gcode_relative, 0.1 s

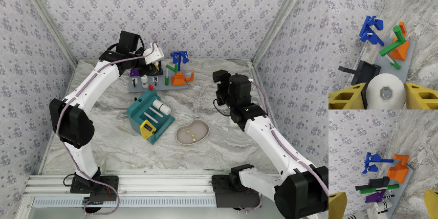R 371 -230 244, 89 12 -44, -39 -30 -87, 80. L 470 46 267, 54 -56 -63, -84 -39 -38, 36. Camera -112 -3 855, 50 1 -86, 0 -100 -1

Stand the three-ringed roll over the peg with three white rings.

T1 G91 G1 X0.0 Y0.0 Z0.0 A0.0 B0.0 C0.0 S80.2
T2 G91 G1 X9.4 Y2.7 Z-7.9 A-1.4 B1.7 C-0.6 S0.0
